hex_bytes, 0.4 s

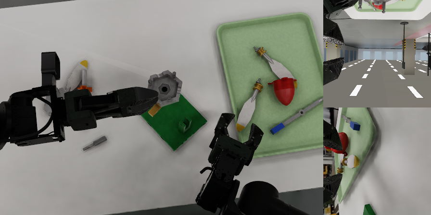R 202 1028 275, 37 58 73, -89 0 45, 47. L -15 790 254, 98 1 18, 1 -100 4, 26. Camera 1082, 0 96 29, 100 0 0

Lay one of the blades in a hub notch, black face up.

82E7F78FE77278E8D49AA800800800800800800B65
